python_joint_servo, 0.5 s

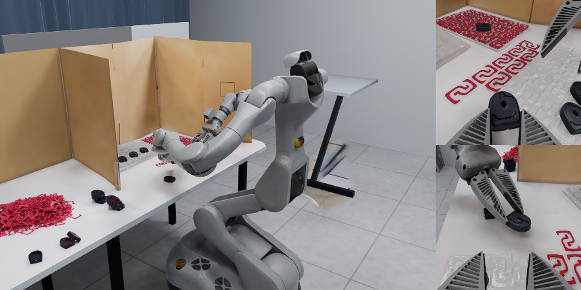R joints -47 -53 -45 -91 32 -18 62, 277 -48 97, 10 81 -57, 99 -13 -1, 55. L joints 71 56 24 -109 -38 34 -35, 300 88 68, 43 -70 -58, -85 -53 2, 35. Base. Camera -962 1442 818, 56 -76 -34, -80 -59 0
right.servo_j([-0.820, -0.926, -0.785, -1.588, 0.550, -0.318, 1.077])
right.gripper.move(0.055)
left.servo_j([1.239, 0.974, 0.426, -1.907, -0.658, 0.601, -0.609])
left.gripper.move(0.035)
base.move(0.000, 0.000, 0.000)

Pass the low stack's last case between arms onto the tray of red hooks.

right.servo_j([-0.804, -0.917, -0.801, -1.598, 0.536, -0.293, 1.117])
right.gripper.move(0.056)
left.servo_j([0.889, 0.857, 0.698, -1.499, -0.441, 0.243, -1.186])
left.gripper.move(0.031)
base.move(0.000, 0.000, -0.001)
